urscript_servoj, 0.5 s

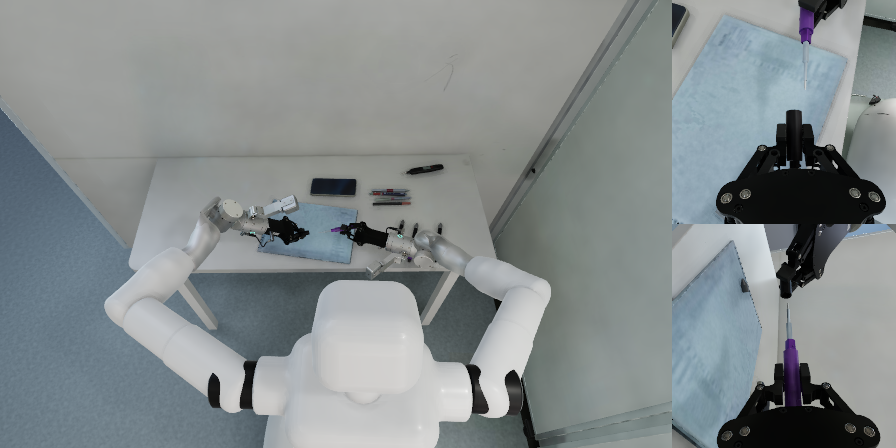R joints 70 32 -107 -68 -19 -30 -30, 514 26 106, 31 95 -7, 14 2 99, 14. L joints -79 59 94 -83 -55 13 -50, 497 162 107, 21 -73 -65, -96 -28 0, 14. Camera -152 49 1179, 54 0 -84, 2 -100 1
servoj([1.2274, 0.5596, -1.8603, -1.1877, -0.3321, -0.5288, -0.5235]) # right
rq_move(203) # right
servoj([-1.3774, 1.0283, 1.6346, -1.4472, -0.9521, 0.2346, -0.8706]) # left
rq_move(203) # left

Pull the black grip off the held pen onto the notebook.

rq_move(255) # right
servoj([-1.2704, 1.0905, 1.5699, -1.5173, -1.2152, 0.4042, -0.3318]) # left
rq_move(255) # left
